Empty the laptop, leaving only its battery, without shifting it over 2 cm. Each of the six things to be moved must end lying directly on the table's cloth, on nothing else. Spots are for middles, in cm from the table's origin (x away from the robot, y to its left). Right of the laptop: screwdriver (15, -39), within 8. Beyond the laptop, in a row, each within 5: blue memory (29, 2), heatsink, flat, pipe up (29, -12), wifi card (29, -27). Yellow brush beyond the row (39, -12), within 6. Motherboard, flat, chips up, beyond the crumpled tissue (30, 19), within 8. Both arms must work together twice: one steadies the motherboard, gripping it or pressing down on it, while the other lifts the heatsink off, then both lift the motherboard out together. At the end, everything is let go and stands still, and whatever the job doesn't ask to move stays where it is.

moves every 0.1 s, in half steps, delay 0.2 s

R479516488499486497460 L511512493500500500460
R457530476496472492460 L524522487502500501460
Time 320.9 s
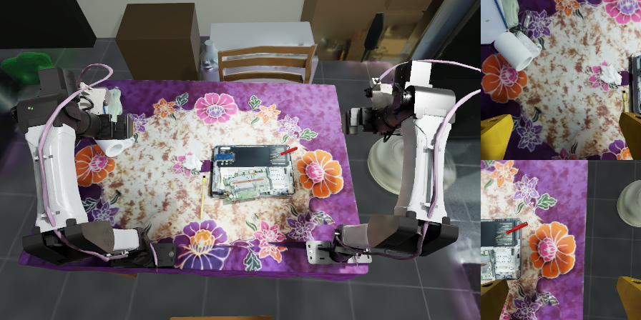C560 R584649358498589546600502501095 L408649357501587549600499500095

R421554459495442485469 L546544472504500499460
R399558449497416478489 L563550461511498500474
R395560448497400473494 L571556455515496501484
R402558453497394471500 L572556460519492500500
R410558460497394471500 L570560465520490498500
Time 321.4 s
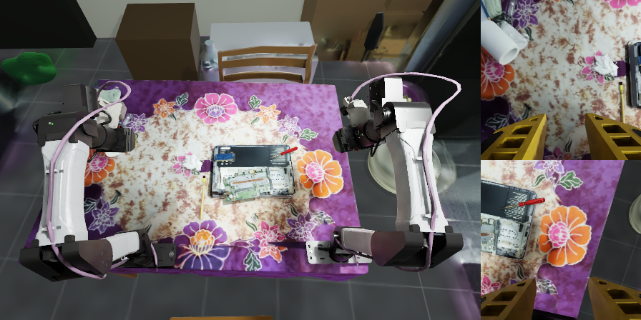C560 R570660349490592537595498531045 L416659352503588547600499495033

R412560460497392471500 L568562469520486498500
R415558459497390471500 L566562470522484497500
R415556459497390473500 L565562472522480497500
R415560459495390473500 L561562473522478497500
R413566458493392472500 L560560475523476495500
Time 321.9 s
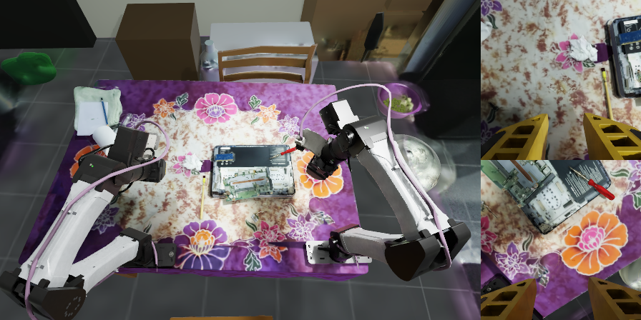C560 R550673339484597521550490586045 L435675340506585552599500488031

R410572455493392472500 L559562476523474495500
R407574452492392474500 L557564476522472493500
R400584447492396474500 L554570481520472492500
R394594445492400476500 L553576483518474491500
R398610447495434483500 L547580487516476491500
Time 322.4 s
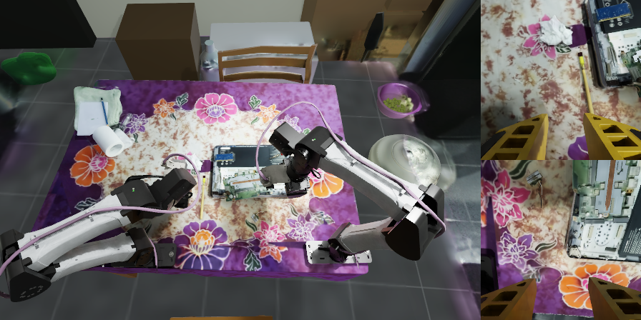C560 R531687328492600504478495597045 L451692330506582558599502487031

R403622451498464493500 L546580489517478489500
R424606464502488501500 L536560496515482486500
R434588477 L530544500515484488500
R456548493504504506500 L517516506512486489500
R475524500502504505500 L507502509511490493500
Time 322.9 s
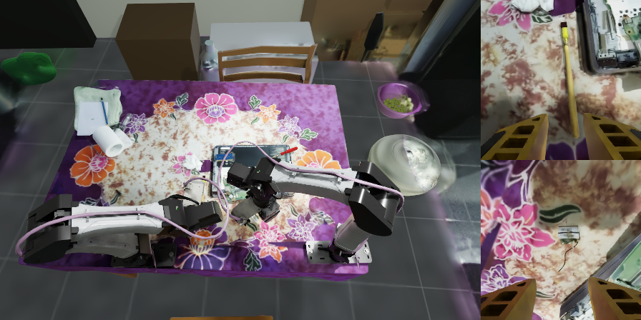C560 R513709317502600498443503582045 L461711324501580560600504493031

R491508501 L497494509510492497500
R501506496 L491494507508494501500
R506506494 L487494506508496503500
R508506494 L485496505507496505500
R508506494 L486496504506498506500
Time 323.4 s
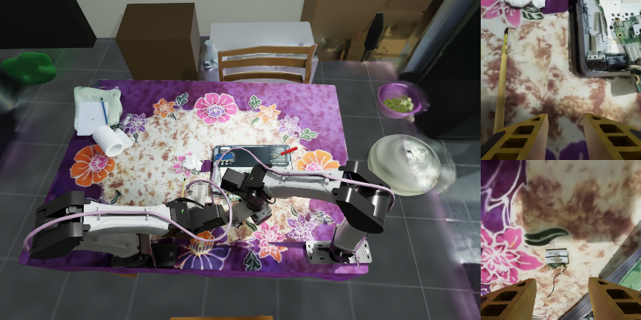C560 R508713317498600500444499583045 L464712325504579562600497497031

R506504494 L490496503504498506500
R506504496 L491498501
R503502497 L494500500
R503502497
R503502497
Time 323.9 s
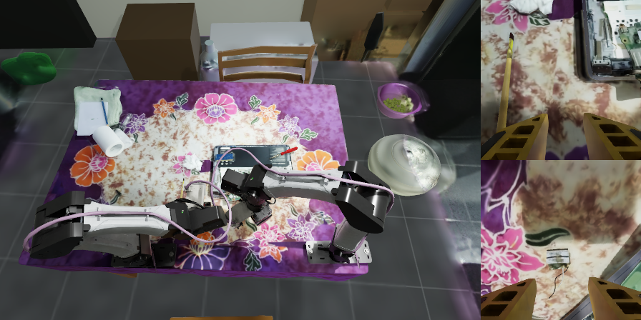C560 R508713317499600500444500583045 L462712325501577564600499499031

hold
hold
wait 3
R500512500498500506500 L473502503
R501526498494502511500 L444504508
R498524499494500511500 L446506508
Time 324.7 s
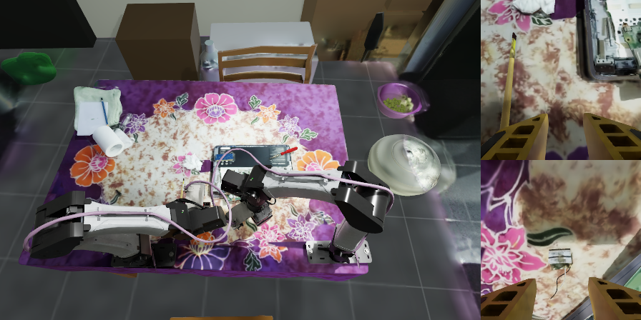C560 R509714316500600499444501583045 L462712325501577564600500499031

R487520502493500519500 L439508510500504500500
R480516508494500523500 L440512508497508501500
R481518506492500523500 L432514506497508503500
R479514505495498520500 L454524503496510501500
R476510507498498518500 L475536500494512504500
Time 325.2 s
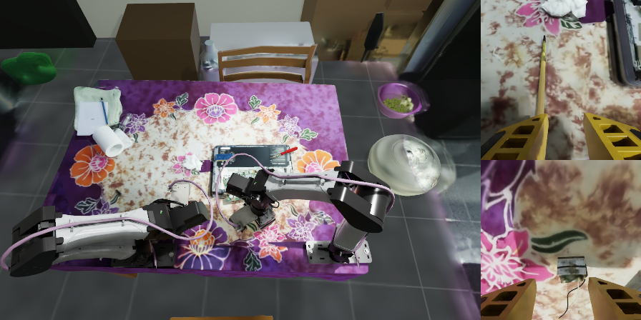C560 R512720315499600495445503584045 L449713327500575566600499501031

R477508505498498516500 L486542497494510504500
R482510504498498512500 L498536499496508501500
R483504505497498509500 L508520503498508495500
R485504505497498509500 L511516504498506493500
R485502505497498508500 L512516502498504493500
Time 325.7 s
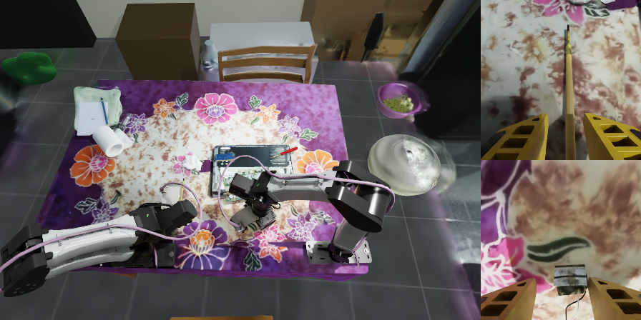C560 R511723315494600494445502584045 L441718327499576565600503499031

R487502506499500508500 L513520500498504493500
R488504504499500508500 L512522502498504493500
R488502504499500508500 L512522502498504493500
R488502504497500508500 L514516503499504491500
R488500504497500508500 L514508503501502492500
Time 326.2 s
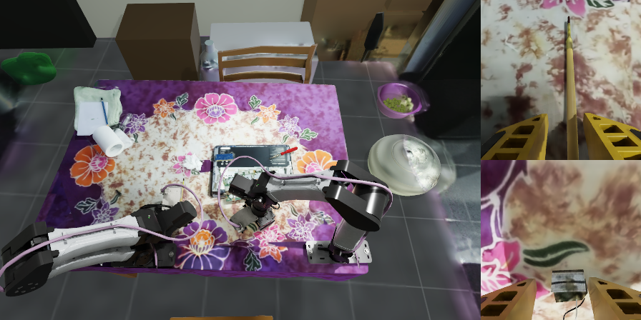C560 R510724315494600494445502583045 L441721327499576565600503498031

R488500504497500508500 L514504503501502492500
R488500504497500508500 L512502502501502492500
R488500504497500508500 L509502503500502494500
R488500504500498506500 L508502501498502493500
R488500504500498506500 L508502501498502493500
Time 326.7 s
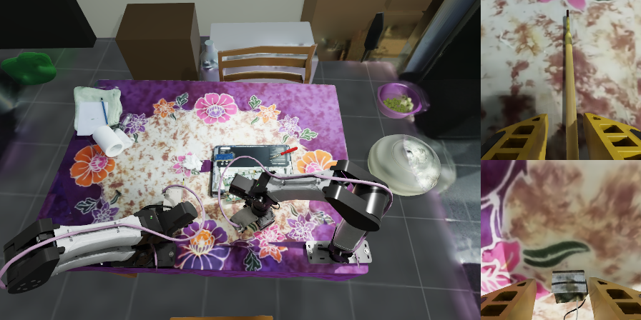C560 R510724315493600493445502584045 L442723328499576565600503498031

R492500504 L506500500
hold
hold
hold
hold
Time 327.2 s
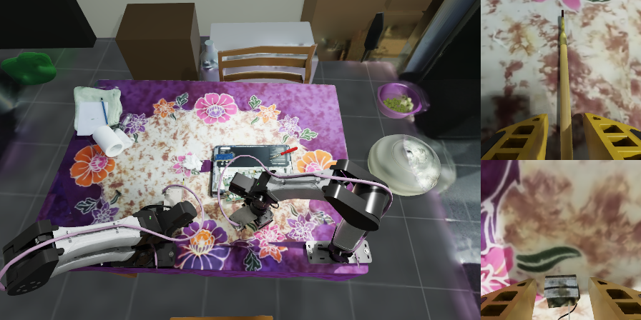C560 R509724316490599493445500583045 L443723328502577564600500497031

hold
hold
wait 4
R503500499501500498471 L498500499501500503469
R503500499501500498471 L498500499501500503469
R503500499501500498485 L498500499501500503488
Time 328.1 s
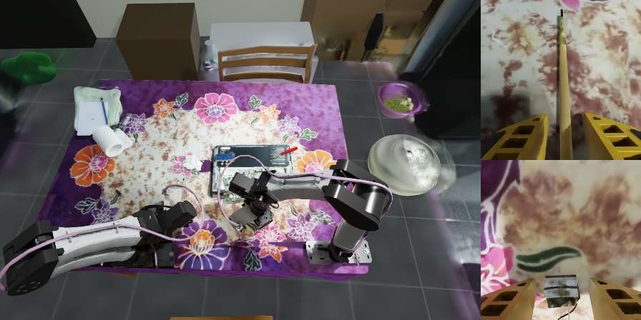C560 R508724316490599493444500583038 L443723328502577564600500497022

R503500499501500498488 L497500501501500503492
R503500499501500498488 L497500501501500503492
R503500499501500498488 L497500501502498501492
R502484501 L499484502
R502468501 L497466501
R503442503500504500490 L505438510500504500492
R495418507503508503490 L515414522501508498492
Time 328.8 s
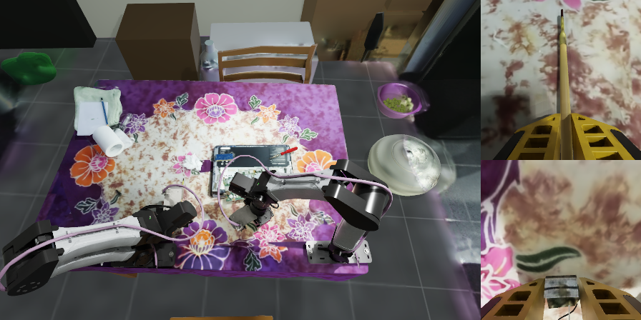C560 R509724315491599493444501583028 L442723327501577564600501497009

R496408524504510506490 L527424544500516500492
R504410537504514506490 L536450555496522505492
R514424545503514503490 L544472560494526504492
R523448555502514501490 L561482568496532501492
R525464562502512501490 L575476582503534492492
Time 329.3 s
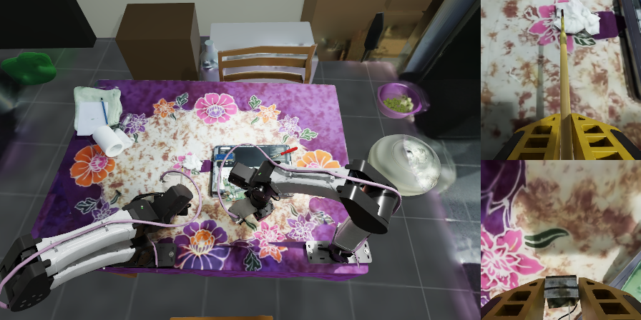C560 R509713319490599493449501586028 L444711335502576565600501495009

R526474571503512503490 L581472590507536487492
R523482574503510503490 L585470596510536484492
R520488575503510503490 L587470597510538484492
R518492574503508503490 L585470596512538485492
R516490576503510503490 L584470598512538485492
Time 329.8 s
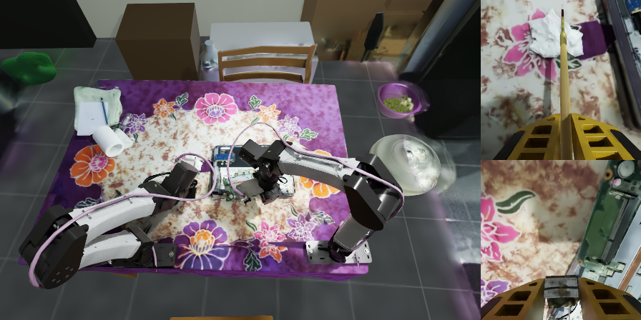C560 R515708332490599494460501592028 L451713348507581559598505481009

R515490577503510503490 L582470599511538487492
R515490577503510503490 L580470598511538487492
R518490576503512503490 L579472596509538486492
R520490575503512503490 L575474593508536488492
R519490577503512503490 L574476592508536488492
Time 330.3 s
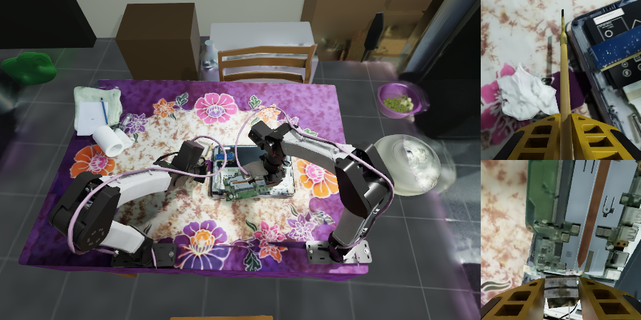C560 R520709347490599495470502595028 L462713364519580557593503464009

R519492577503512503490 L572478591508536490492
R519492577503512503490 L570478591508536490492
R520492575501512503490 L569480588508536490492
R520492575501512503490 L566484583505536491492
R520494575501512503490 L563488580503536492492
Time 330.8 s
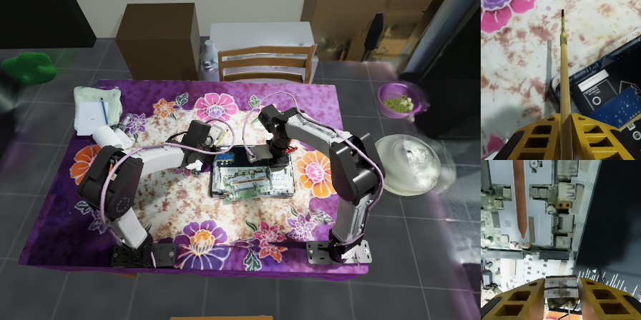C560 R526709362489599497481501598028 L473712382529579554586503449009

R521496573501512503490 L562492577500536494492
R521496573501512503490 L560492576500536494492
R521496573501512503490 L559494574500534494492
R523498574501512503490 L557496571498534493492
R523500572501512503490 L556500569498532495492
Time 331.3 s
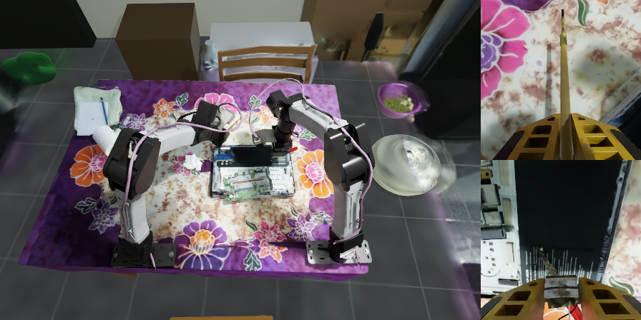C560 R531710377489599499491500600028 L483711399539578550577503436009

R523502572500510500490 L556500569498530495492
R524504570500510500490 L555502566496530494492
R523512567500508500490 L553510566496528494492
R525522562499508502490 L550516562494526494492
R523526555 L545524554493522495492
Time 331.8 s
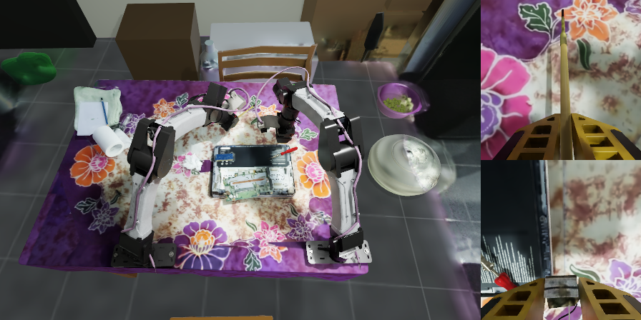C560 R535712393488599501500499600028 L493711416546577545566504425009

R516520540 L531522532493518495492
R508520526 L522532516492514497492
R502518518 L517538506491512495492
R500520517 L518538510494510494492
R500520519 L516536510496508492492
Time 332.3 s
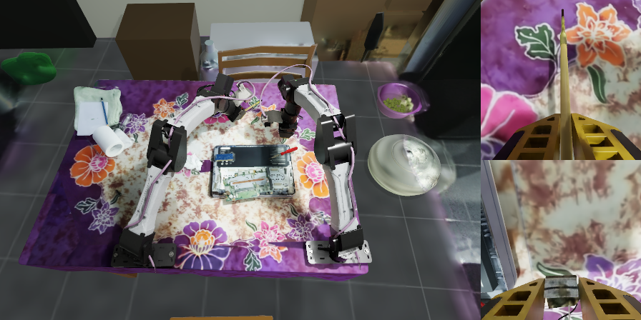C560 R539718401489599500504501600028 L500714426548578540561504421009

R500516523 L514528509496508492492
R498510523506500502490 L516516510499508491492
R498510523508500503490 L516510510501508490492
R497510520508500503490 L513512505501508492492
R498514516506500502490 L511516504501508492492
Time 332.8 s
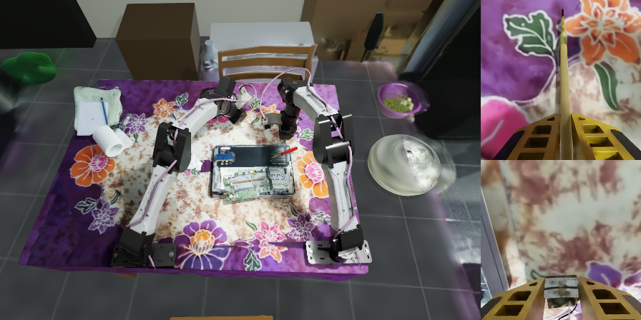C560 R540722401489599498503503600028 L501721428548579538560502420009

R500520511 L511522504501506492492
R499520508 L511520504501506492492
R500516506 L511518504501506492492
R500512506 L510518501499506491492
R500508506 L510518501499506491492
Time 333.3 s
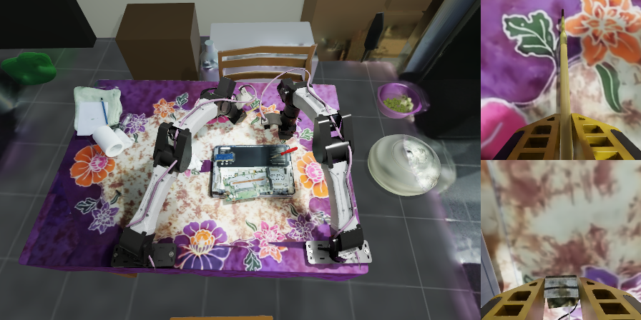C560 R540723403489599499503501600028 L501721428548579538560503420009

R500508506 L510520501499506491492
R500506506 L511520500499506491492
R501506504 L507518498498506493492
R501504504 L504510499498504495492
hold
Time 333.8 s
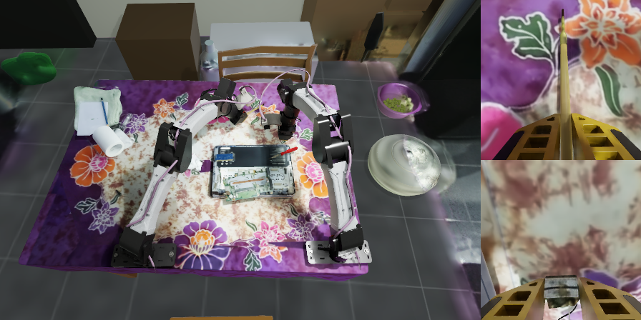C560 R540724403489599500503501600028 L502723428551577538559501419009

hold
hold
hold
hold
L499502497
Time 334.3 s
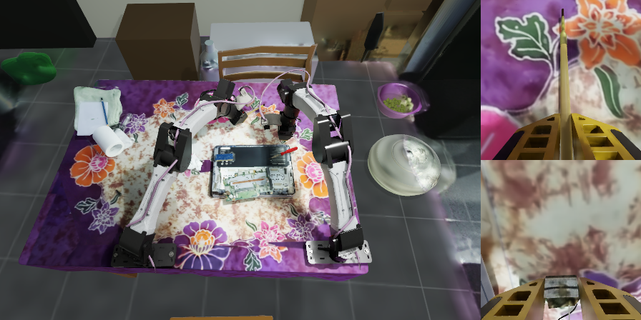C560 R540724403489599500503501600028 L502723429553576537557500418009

L499504497
L499502497
L499502497
L499502497
L499502497
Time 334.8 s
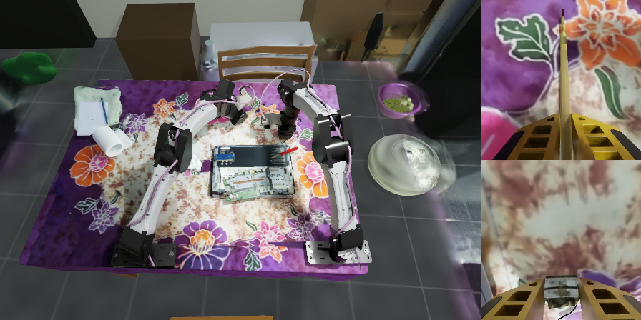C560 R540724404488599500503500600028 L502723429553576537557500418009

R501502498500500500514 L499502497499500502536
R501502498500500500510 L497502497499500502536
R501502498500500500507 L496502499499500502526
hold
hold
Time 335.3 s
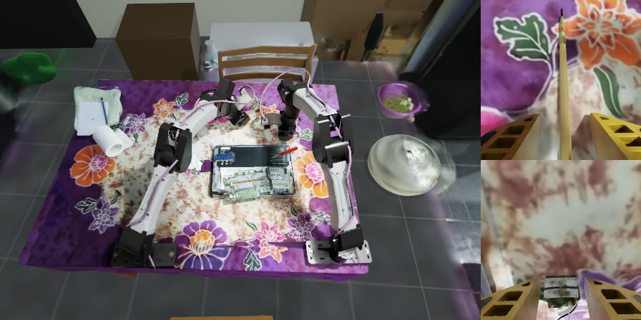C560 R540724404488599500503500600038 L502723429553577536557500418043

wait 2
R501492498 L499488502502498501500
R503482497 L501474503504498499500
R503456497 L502440507510498497500
R505430498 L502406511515498493500
R505418498501496503500 L497386497513504500500
R503420491501490504500 L493368483509510505500
R504428472495482507500 L482354449504524518500
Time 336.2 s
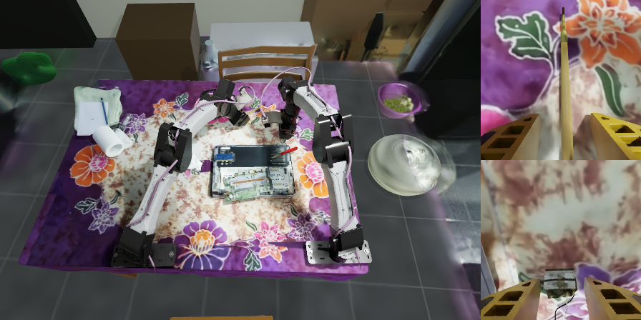C560 R540721405488599501503499600038 L502723428552577536557500418043

R501420462494474511500 L472344422503534527500
R498414453498468516500 L457368383495546543500
R496408446502464520500 L447396356488556553500
R497414431502458524500 L445428338483562560500
R496420427504456525500 L440452328478564562500
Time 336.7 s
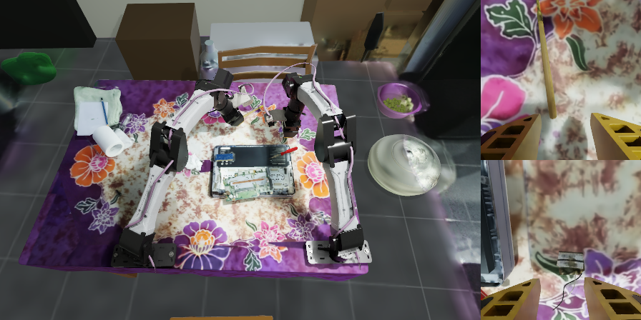C560 R542716400486599494492504600038 L494711416540589523544504410043

R496438416503452527500 L432466325481554555500
R497448414503450529500 L429468330487546544500
R493454430506456525500 L442468369498530525500
R491452448509466522500 L464466415511516506500
R489452473511478517500 L492466469517508493500
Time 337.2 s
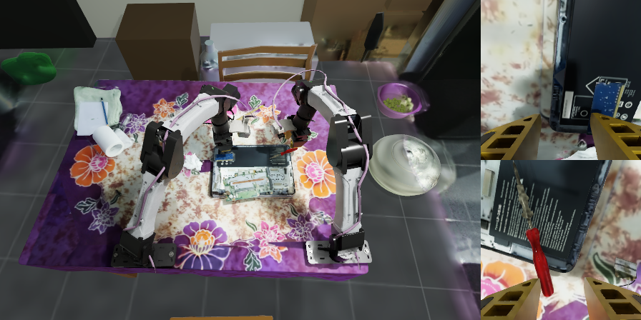C560 R544712384476596484466508594038 L482711381506600495511494401043

R488452487511488512500 L506466500517502489500
R489454496511494510500 L517464517517502487500
R491456497508496507500 L517464512515502488500
R491454495508498507500 L514464507512502489500
R491452495508500507500 L511464504510502491500
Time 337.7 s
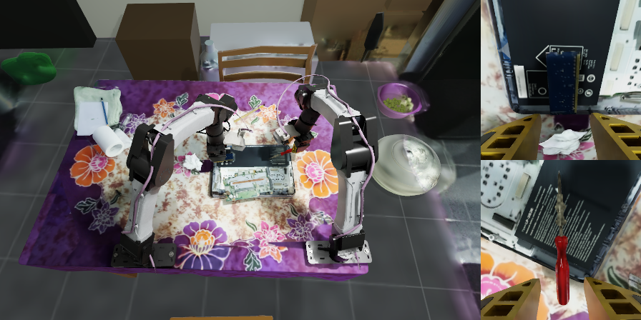C560 R544711380473594482455504589038 L477711374502600496506496400043

R493456495506500506500 L509466503510502491500
R494472494 L508476501506502494500
R496492492 L507490498
R499504496 L505502498
R501504498 L503506497
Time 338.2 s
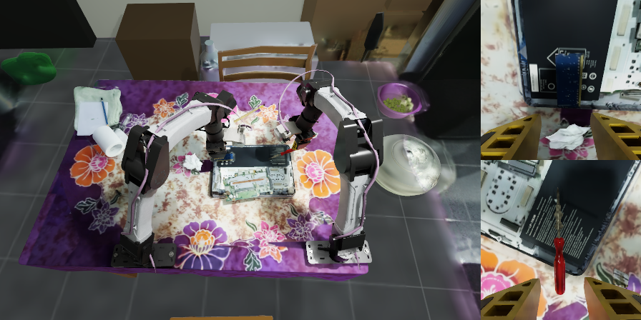C560 R543705380470594486455498589038 L478706375506600502505502400043

R500504500 L501506498
R499504502 L501506498
R499504502 L501506498
R499504504 L500506500
R499506502 L500506500
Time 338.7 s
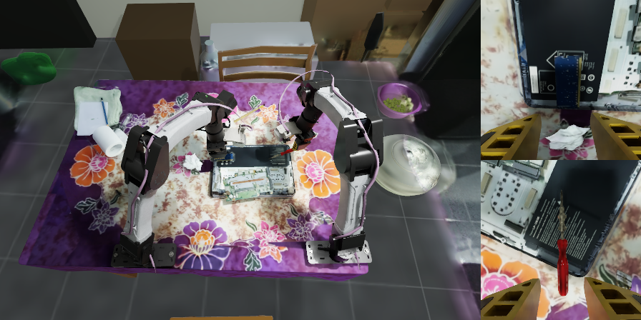C560 R543705379469594485455499589038 L479705374507600502505502400043

R499506502 L500506500
R500506500 L500506500
R500506500 L498506499
R502524501 L501524498
R502538501498502499500 L501538496
R500546500 L502548494
R501546498498504499500 L505544498
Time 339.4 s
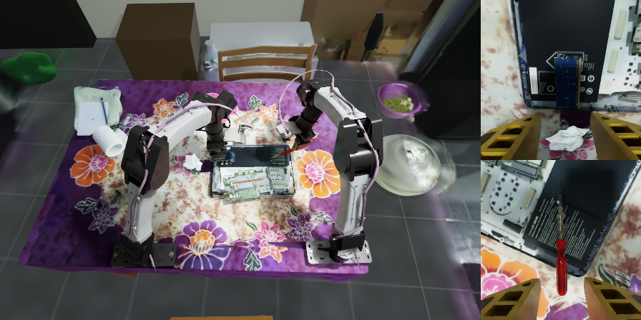C560 R543705379469594485455499589038 L479706374507600502505501400043

R500538500 L508536501
R499530502 L508530503
R499528502 L504526501
R499528502 L504528501
R500530500 L502528501
